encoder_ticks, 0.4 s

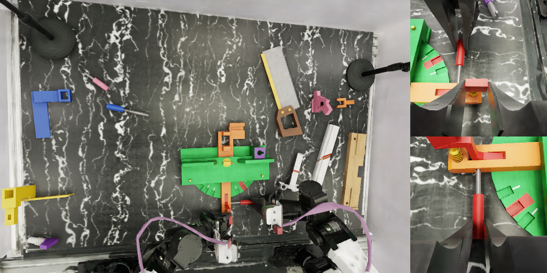R joints 19 86 32 -13 -54 -58, 204 -105 25, -5 84 -54, 100 3 -6, 13. L joints -45 87 21 45 41 14, 170 -13 75, 4 -97 -26, -100 -4 1, 25. Camera 458 179 723, -6 -18 -98, 2 -98 18
2264,3031,2417,1900,1430,1383,13,1537,3038,2290,2560,2512,2202,25

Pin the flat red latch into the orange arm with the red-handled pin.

2278,3035,2409,1940,1434,1409,0,1537,3038,2290,2560,2512,2203,0
